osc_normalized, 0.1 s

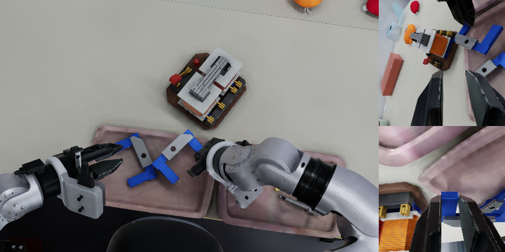R 261 -16 43, 27 38 -88, -78 62 3, 16. L 219 117 129, 53 -72 -45, -68 -4 -73, 23. Camera 84 -18 916, 24 3 -97, 14 -99 0

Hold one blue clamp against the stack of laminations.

[-0.002, -0.002, 0.001, -0.001, 0.030, -0.036, 1.00, -0.001, 0.029, 0.025, 0.022, -0.045, -0.003, 0.42]
